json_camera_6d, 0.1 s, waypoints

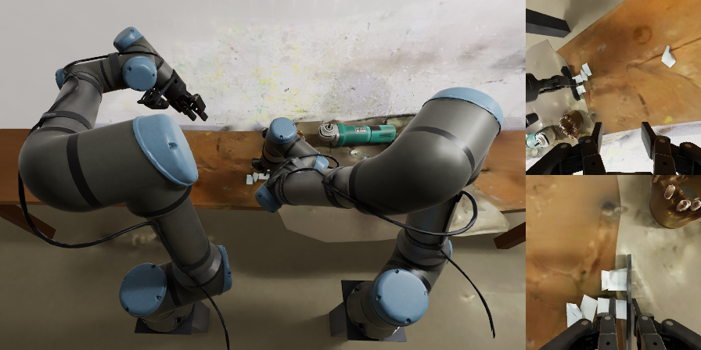R 21 -9 1099, -9 36 93, 99 12 5, 19. L -214 -193 1003, 43 53 73, -81 -12 57, 51. Camera 953, -1 -53 -85
{"right": {"position": [0.021, -0.009, 1.099], "rotation": [0.096, -0.926, 0.364, 0.991, 0.122, 0.050], "gripper": 0.019}, "left": {"position": [-0.214, -0.193, 1.003], "rotation": [-0.392, 0.839, -0.378, -0.811, -0.121, 0.572], "gripper": 0.051}}

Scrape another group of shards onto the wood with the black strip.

{"right": {"position": [0.008, -0.009, 1.100], "rotation": [0.088, -0.927, 0.365, 0.992, 0.115, 0.054], "gripper": 0.005}, "left": {"position": [-0.214, -0.193, 1.003], "rotation": [-0.391, 0.838, -0.380, -0.811, -0.119, 0.572], "gripper": 0.050}}
